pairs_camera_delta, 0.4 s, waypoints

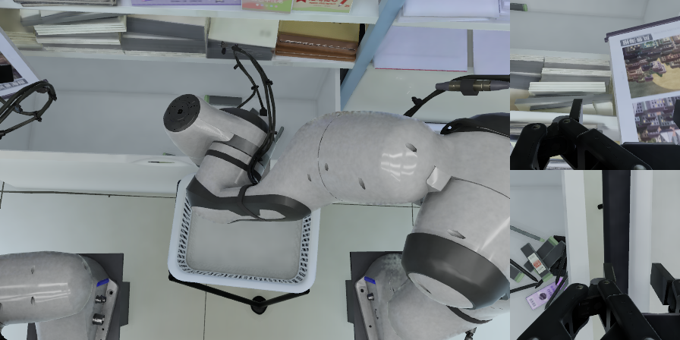R -22 27 1095, 27 35 90, -9 94 -34, 42. L -454 -161 826, -3 -26 97, -100 2 -2, 89. Camera 1453, 3 -23 -97

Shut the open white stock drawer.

R: position x=-1 y=-6 z=-29 rotation rx=+0.2 ry=-0.2 rz=-0.1 grip=-1
